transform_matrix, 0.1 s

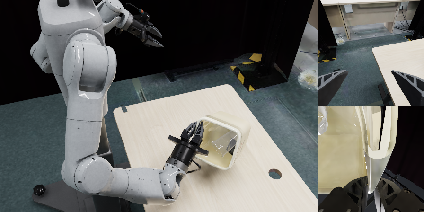R 338 -206 222, 69 61 39, -66 75 -1, 9. L 360 298 254, 79 -23 -56, -28 -96 0, 79. Camera -54 -961 1083, 23 70 -68, 95 -31 0
right matrix: 0.301 -0.658 0.690 0.338 0.247 0.753 0.611 -0.206 -0.921 -0.014 0.389 0.222; gripper: 0.009
left matrix: 0.540 -0.280 0.794 0.360 -0.160 -0.960 -0.229 0.298 0.826 -0.003 -0.563 0.254; gripper: 0.079

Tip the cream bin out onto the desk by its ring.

right matrix: 0.320 -0.642 0.696 0.339 0.242 0.766 0.596 -0.210 -0.916 -0.022 0.401 0.221; gripper: 0.000
